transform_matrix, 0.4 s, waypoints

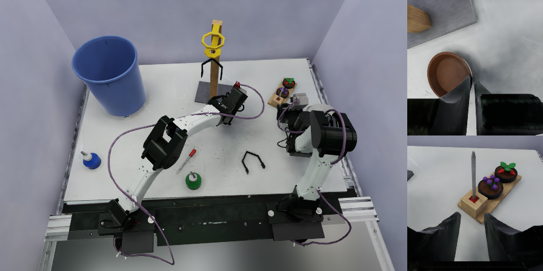R 442 -340 70, 99 7 -9, 7 -100 0, 36. L 423 -79 37, 63 -16 -76, -49 -84 -23, 4. Camera -158 35 957, 47 -2 -88, -5 -100 0
right matrix: 0.094 0.067 0.993 0.442 0.008 -0.998 0.067 -0.340 0.996 0.001 -0.095 0.070; gripper: 0.036
left matrix: 0.604 -0.491 0.628 0.423 -0.519 -0.840 -0.157 -0.079 0.605 -0.231 -0.762 0.037; gripper: 0.004

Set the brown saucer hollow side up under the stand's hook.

right matrix: 0.094 0.070 0.993 0.442 0.002 -0.998 0.070 -0.339 0.996 -0.004 -0.094 0.070; gripper: 0.035
left matrix: 0.594 -0.447 0.669 0.437 -0.517 -0.849 -0.108 -0.068 0.617 -0.281 -0.735 0.027; gripper: 0.000
